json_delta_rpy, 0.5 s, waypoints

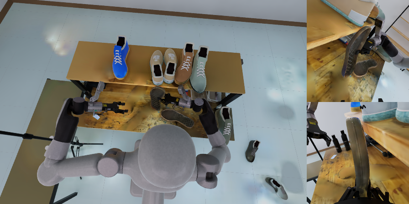R 417 20 154, 19 97 -15, 94 -22 -25, 14. L 309 239 206, 20 -87 -45, -73 -44 53, 69. Camera 50 46 1067, 34 2 -94, 9 -100 2

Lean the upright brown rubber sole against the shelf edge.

{"right": {"position": {"x": -0.3, "y": -1.0, "z": -7.7}, "rotation": {"roll": -0.2, "pitch": 0.1, "yaw": -0.3}, "grip": 0.00}}
